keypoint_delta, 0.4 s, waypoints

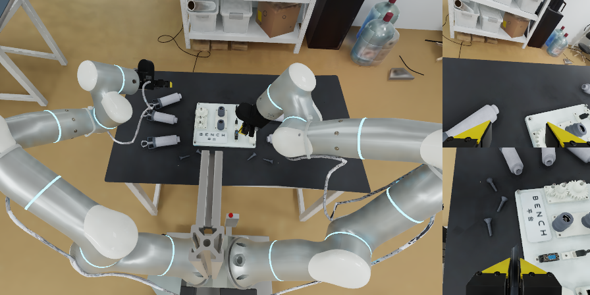R 109 856 564, -40 91 7, 17 0 99, 6. L -229 841 796, 50 68 54, 87 -36 -35, 51. Camera 1034, 2 87 49, 100 -3 0

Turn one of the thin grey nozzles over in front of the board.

R542487524444463497437463486 L560417484466541475500518463
